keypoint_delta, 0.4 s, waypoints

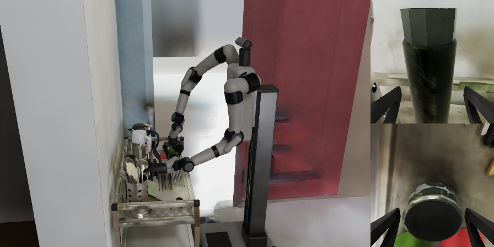R -74 927 1940, 1 100 -1, -94 1 -35, 74. L -228 810 1528, -98 3 -20, -20 1 98, 71. Camera 957, 0 34 94, 100 0 0

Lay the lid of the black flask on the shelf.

R499470496504500503495500500 L523507505498506504501507495
